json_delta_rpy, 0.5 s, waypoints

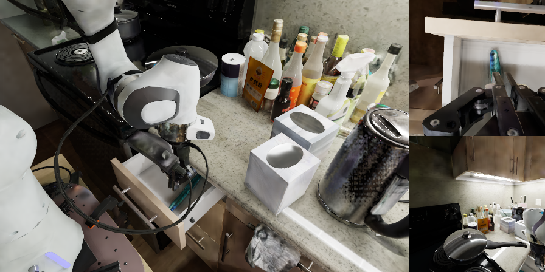R 299 -50 -22, -20 -5 -98, -10 99 -3, 9. Camera 73 -393 534, 52 52 -68, 71 -71 0

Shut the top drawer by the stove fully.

{"arm": {"position": {"x": -85.1, "y": 4.2, "z": 17.9}, "rotation": {"roll": 12.0, "pitch": 13.2, "yaw": -8.2}, "grip": 0.00}}
